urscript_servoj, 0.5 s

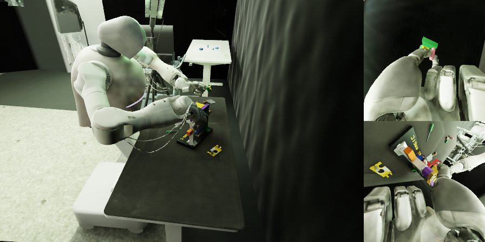R joints 73 -57 19 99 -71 27 -23, 464 -120 200, -22 54 -82, -95 6 29, 94, tips -67 -41 197, -70 -153 196, -28 -79 96, -7 -84 89, 10 -90 78. L joints 47 -62 23 86 1 -10 17, 549 279 212, 57 -80 16, 66 34 -68, 7, tips -38 86 188, -39 101 189, -25 77 97, -6 79 93, 13 85 83. Camera 473 -1095 816, -6 84 -53, 100 7 0
servoj([1.2654, -0.9871, 0.3289, 1.7208, -1.2453, 0.4715, -0.3990]) # right
rq_move(3) # right
set_thumb([-0.067, -0.041, 0.197]) # right
set_index([-0.070, -0.153, 0.196]) # right
set_middle([-0.028, -0.079, 0.096]) # right
set_ring([-0.007, -0.084, 0.089]) # right
set_little([0.010, -0.090, 0.078]) # right
servoj([0.8274, -1.0847, 0.3976, 1.4938, 0.0219, -0.1737, 0.2925]) # left
rq_move(238) # left
set_thumb([-0.038, 0.086, 0.188]) # left
set_index([-0.039, 0.101, 0.189]) # left
set_middle([-0.025, 0.077, 0.097]) # left
set_ring([-0.006, 0.079, 0.093]) # left
set_little([0.013, 0.085, 0.083]) # left

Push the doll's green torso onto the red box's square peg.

rq_move(0) # right
set_index([-0.070, -0.152, 0.196]) # right
servoj([0.7359, -1.1520, 0.4461, 1.7228, 0.5372, -0.2488, 0.2538]) # left
rq_move(255) # left
set_thumb([-0.038, 0.086, 0.189]) # left
set_index([-0.039, 0.100, 0.189]) # left
set_middle([-0.026, 0.077, 0.097]) # left
